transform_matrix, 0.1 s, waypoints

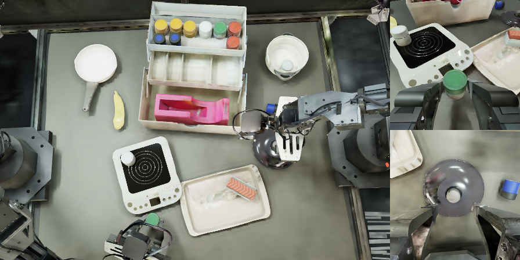R 26 -230 79, 1 2 -100, 100 -9 1, 46. L -161 103 53, 78 -34 -52, -39 -92 0, 32. Camera -185 -2 943, 27 -1 -96, -4 -100 0
right matrix: 0.093 0.996 0.007 0.026 0.995 -0.094 0.017 -0.230 0.018 0.006 -1.000 0.079; gripper: 0.046
left matrix: 0.478 -0.395 0.785 -0.161 -0.201 -0.919 -0.340 0.103 0.855 0.005 -0.519 0.053; gripper: 0.032

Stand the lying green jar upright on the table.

right matrix: 0.089 0.996 0.005 0.022 0.996 -0.089 -0.003 -0.233 -0.002 0.005 -1.000 0.070; gripper: 0.047
left matrix: 0.468 -0.402 0.787 -0.161 -0.204 -0.916 -0.346 0.105 0.860 0.001 -0.510 0.054; gripper: 0.020
